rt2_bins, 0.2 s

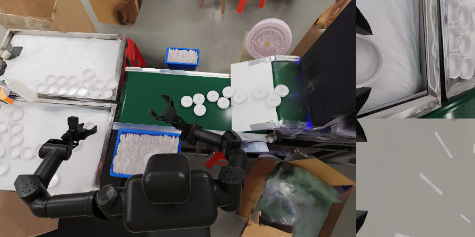R 486 68 293, 51 61 61, -77 64 0, 94. L 467 513 28, 65 -17 -74, -25 -97 0, 79. Camera 0 -44 1245, 36 -1 -93, -7 -100 -2

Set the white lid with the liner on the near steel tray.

0 128 128 128 128 128 128 0 128 128 124 128 128 128 94
